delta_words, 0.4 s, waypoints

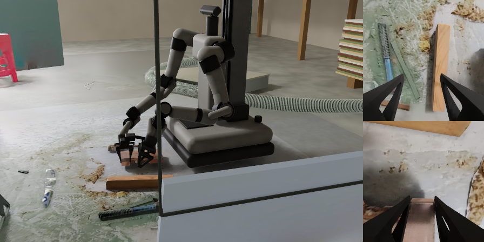R -287 832 1689, 9 88 -47, -98 -1 -20, 43. L -181 720 1448, -43 90 -6, -12 1 99, 67. Base. Camera 882, 0 34 94, 100 0 0

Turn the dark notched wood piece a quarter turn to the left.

R right 10 down 17 away 3 tipaway 1 ccw 2 tipright 1 close 43 L right 0 tipaway 0 open 2 B500500500
